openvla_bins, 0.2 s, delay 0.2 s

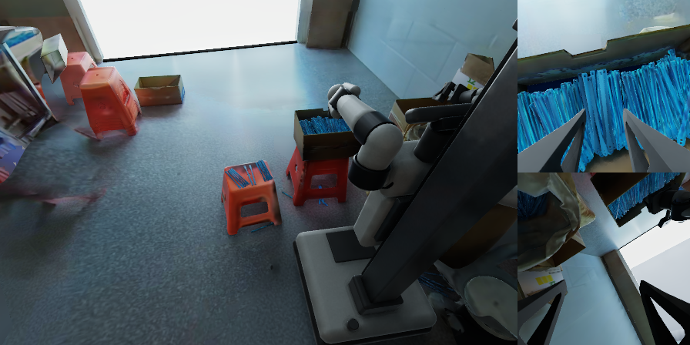R 664 -247 997, -12 -13 98, -87 -46 -16, 89. L 378 -275 1379, 6 17 98, 100 3 -7, 45. Camera 1375, 0 -67 -74

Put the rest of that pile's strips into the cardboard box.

128 128 128 128 128 128 253 128 127 127 129 128 127 129
